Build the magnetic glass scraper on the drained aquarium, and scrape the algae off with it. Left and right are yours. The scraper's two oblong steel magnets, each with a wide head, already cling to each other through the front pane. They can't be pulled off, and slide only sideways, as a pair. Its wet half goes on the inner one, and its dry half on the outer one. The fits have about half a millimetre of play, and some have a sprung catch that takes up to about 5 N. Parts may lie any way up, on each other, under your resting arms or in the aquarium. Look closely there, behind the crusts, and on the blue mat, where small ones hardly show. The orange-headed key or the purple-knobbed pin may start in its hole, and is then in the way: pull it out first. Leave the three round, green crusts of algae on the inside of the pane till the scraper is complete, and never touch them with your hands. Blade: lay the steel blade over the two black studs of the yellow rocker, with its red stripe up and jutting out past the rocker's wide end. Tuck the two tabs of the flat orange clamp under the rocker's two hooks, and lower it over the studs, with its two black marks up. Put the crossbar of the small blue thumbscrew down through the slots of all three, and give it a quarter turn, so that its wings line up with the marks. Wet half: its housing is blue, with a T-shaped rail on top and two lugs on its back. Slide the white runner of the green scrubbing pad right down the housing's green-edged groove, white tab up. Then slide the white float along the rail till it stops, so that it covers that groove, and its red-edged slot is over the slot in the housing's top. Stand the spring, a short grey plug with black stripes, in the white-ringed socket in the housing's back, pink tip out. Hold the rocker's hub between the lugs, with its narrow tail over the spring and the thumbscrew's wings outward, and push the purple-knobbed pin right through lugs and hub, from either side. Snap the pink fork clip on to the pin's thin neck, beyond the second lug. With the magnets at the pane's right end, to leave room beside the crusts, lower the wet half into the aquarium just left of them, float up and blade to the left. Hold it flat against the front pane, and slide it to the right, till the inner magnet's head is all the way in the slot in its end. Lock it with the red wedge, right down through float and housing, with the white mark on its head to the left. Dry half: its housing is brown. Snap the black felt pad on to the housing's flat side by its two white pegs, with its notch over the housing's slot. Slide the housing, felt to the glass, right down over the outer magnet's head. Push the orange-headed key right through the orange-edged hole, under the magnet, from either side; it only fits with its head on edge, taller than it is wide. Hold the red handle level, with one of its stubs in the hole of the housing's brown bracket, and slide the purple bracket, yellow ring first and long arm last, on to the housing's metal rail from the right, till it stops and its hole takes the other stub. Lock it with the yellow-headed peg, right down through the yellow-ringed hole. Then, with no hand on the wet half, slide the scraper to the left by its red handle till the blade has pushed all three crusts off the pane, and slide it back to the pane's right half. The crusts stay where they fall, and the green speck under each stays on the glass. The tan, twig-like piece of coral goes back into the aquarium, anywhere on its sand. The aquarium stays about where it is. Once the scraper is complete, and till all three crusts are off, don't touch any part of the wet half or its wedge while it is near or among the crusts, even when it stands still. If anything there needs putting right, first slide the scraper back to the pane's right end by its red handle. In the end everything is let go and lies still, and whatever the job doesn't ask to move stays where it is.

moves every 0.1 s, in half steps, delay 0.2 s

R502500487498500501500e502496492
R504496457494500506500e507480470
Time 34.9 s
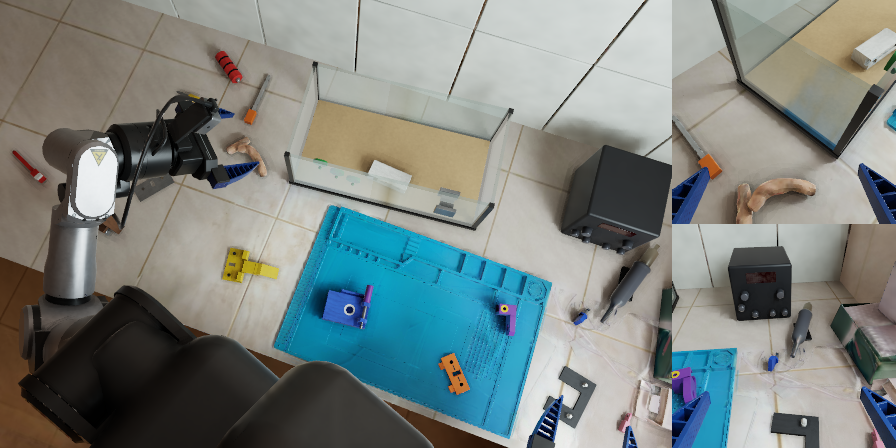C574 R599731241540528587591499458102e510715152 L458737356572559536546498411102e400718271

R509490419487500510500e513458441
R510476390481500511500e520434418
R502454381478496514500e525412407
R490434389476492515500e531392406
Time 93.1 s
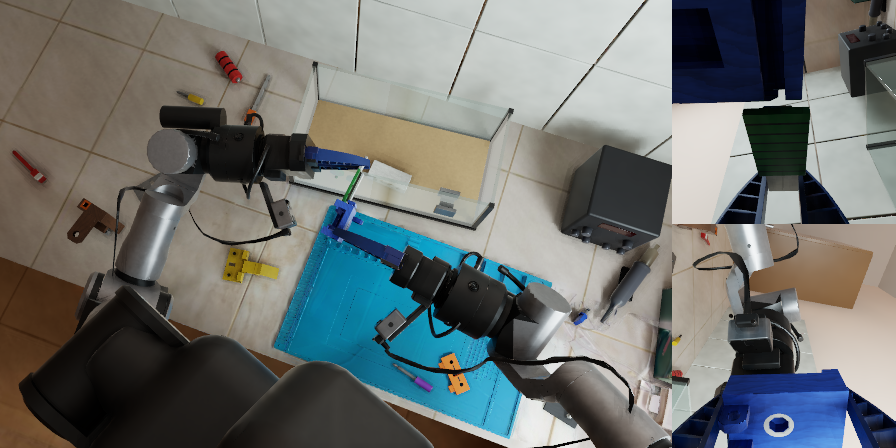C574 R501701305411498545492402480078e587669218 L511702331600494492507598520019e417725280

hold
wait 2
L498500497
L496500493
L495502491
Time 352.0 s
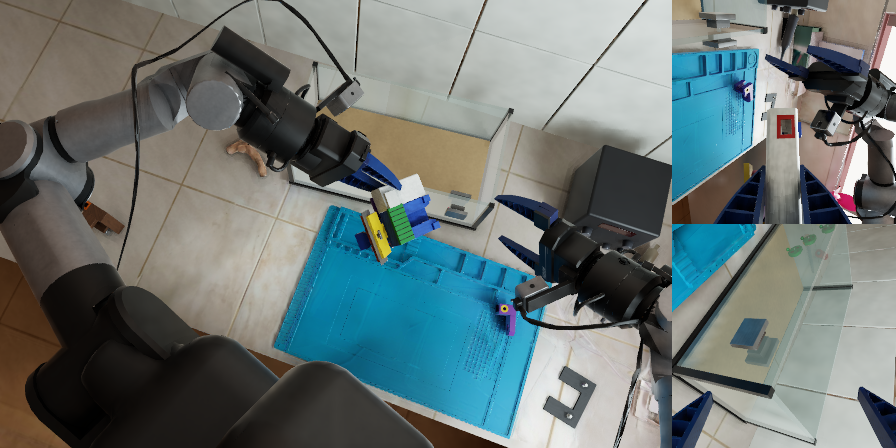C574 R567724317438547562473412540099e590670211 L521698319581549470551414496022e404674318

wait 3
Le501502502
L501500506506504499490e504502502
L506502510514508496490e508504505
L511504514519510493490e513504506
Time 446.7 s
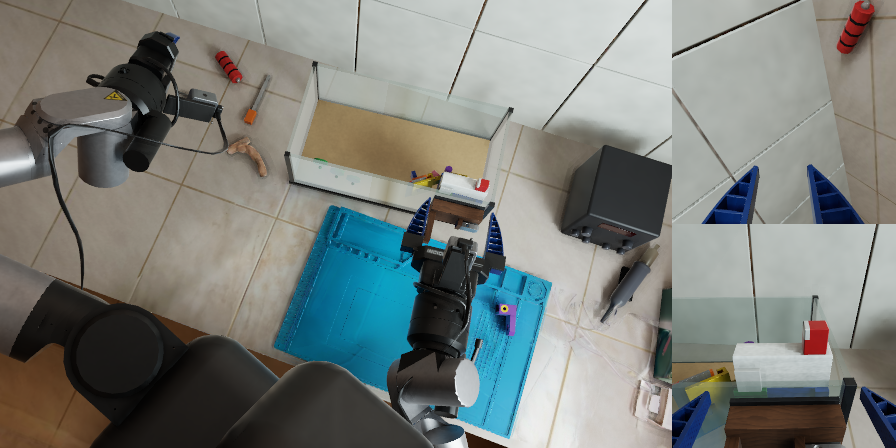C574 R552730322525519595597498475102e546725190 L428712389508555583467580451033e381641291

L461532505499464452500e483544487
L469538503499466452500e484548489
L480546498499468449500e486550492
L491552496496470448500e490554495
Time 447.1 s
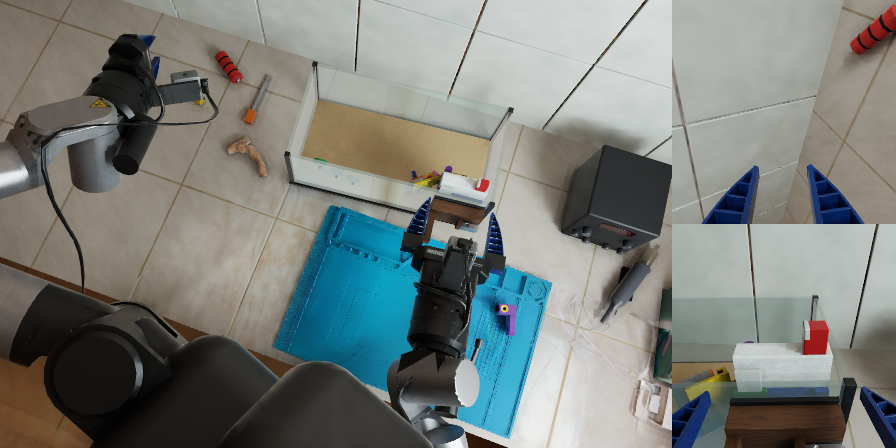C574 R552730322525519595597498475102e546725190 L420718390504552585511584447033e378650288

L501558495495472449500e495556499
L515560493496474451500e498556504
L526564489492478453500e501556506
L537564487491480454500e505556509
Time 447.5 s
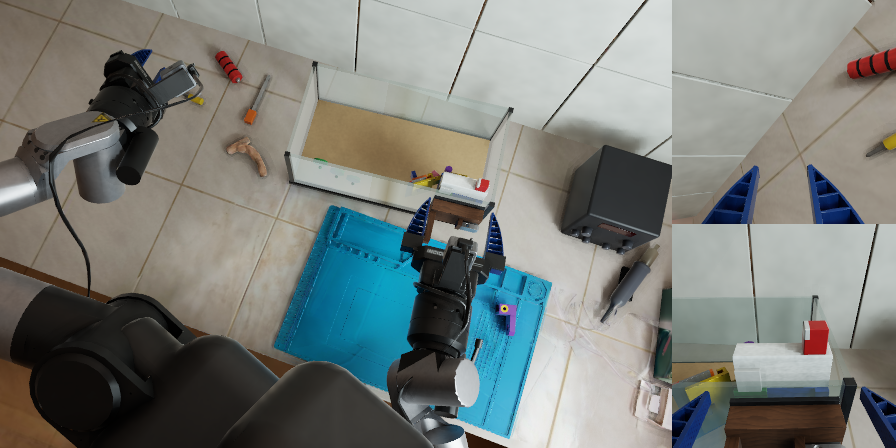C574 R552730322525519595597498475102e546725190 L420729389506552585552571452033e376660288

L547562488491482454500e509554511
L553560487492484456500e513552513
L557558486492486460500e516550514
L562554483490488464500e518546517
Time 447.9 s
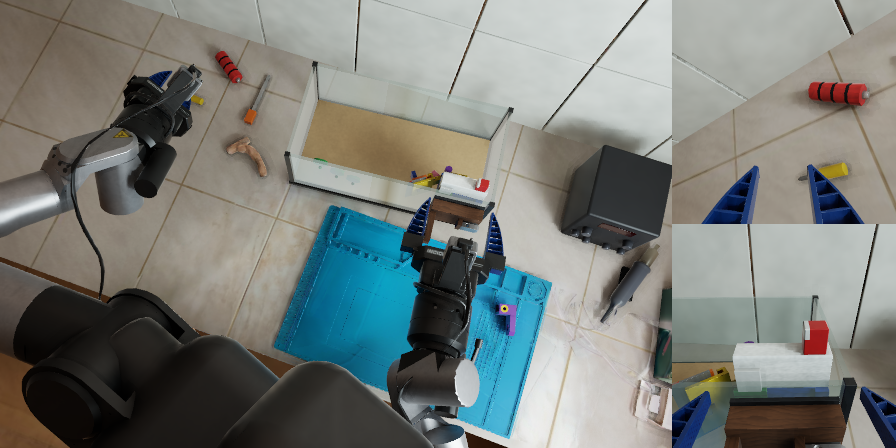C574 R552730322525519595597498475102e546725190 L428742386513555583579545458033e378671290

L565548484489490467500e519542516
L565542484490492469500e519538516
L562538483492494472500e519532516
L558532483492496475500e518528515
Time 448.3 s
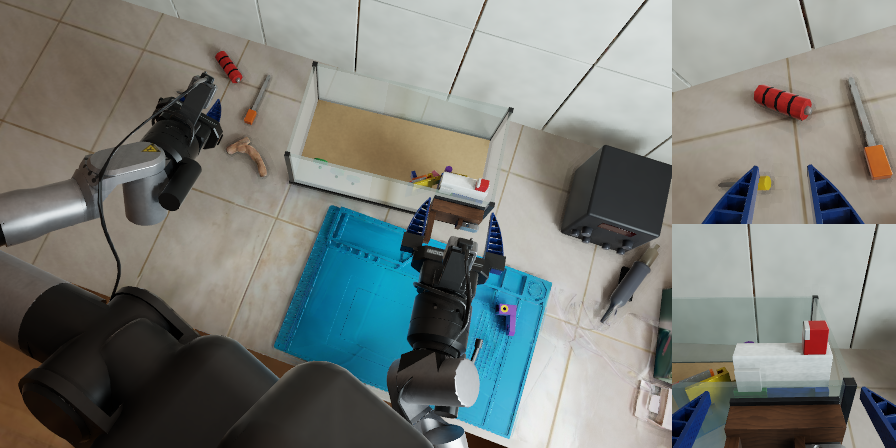C574 R552730322525519595597498475102e546725190 L441751383520556580590521463033e381679293

L552528485492496479500e517524513
L544522487494496483500e516522511
L538518489494498487500e512516509
L527514491496500490500e509512506
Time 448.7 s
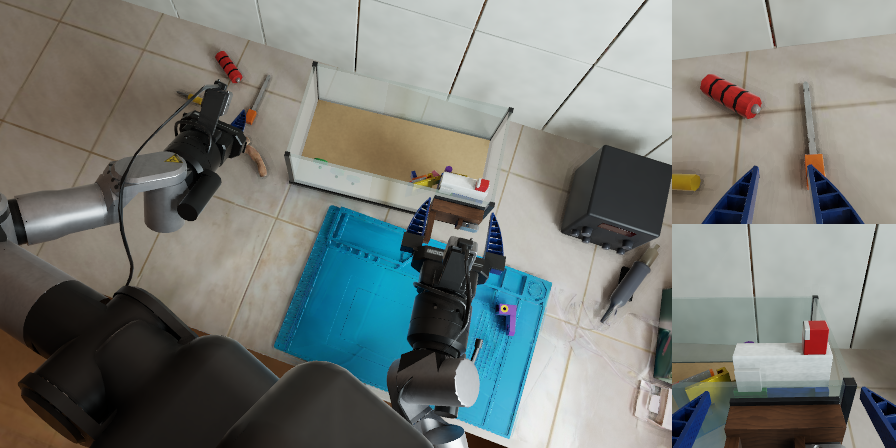C574 R552730322525519595597498475102e546725190 L452757380526556578594505465033e384684296

L516508495497500495500e505508504
L507506496e503504501
L503504498
hold
